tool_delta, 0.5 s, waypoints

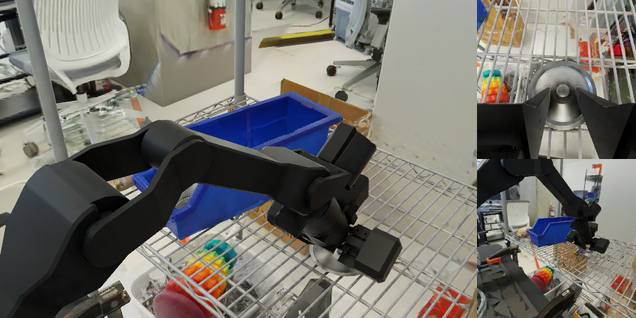R 155 486 516, 39 81 44, 75 0 -66, 35. Camera 509, 0 54 84, 100 0 0

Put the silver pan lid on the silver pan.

R500499504500500500465
